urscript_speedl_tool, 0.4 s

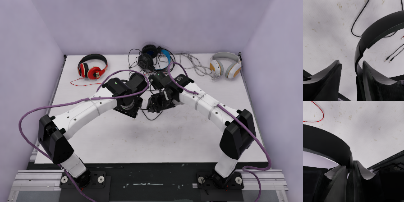R -16 769 445, -27 94 21, 31 30 -90, 7. L -79 767 441, -6 92 38, 38 -33 86, 36. Camera 949, -1 85 53, 100 1 0

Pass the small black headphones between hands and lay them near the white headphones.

speedl(in_tool([0.001, -0.001, 0.001, -0.02, 0.01, 0.01]), a=5) # right
rq_move(255) # right
speedl(in_tool([0.017, -0.006, -0.051, 0.00, 0.00, 0.00]), a=5) # left
rq_move(154) # left
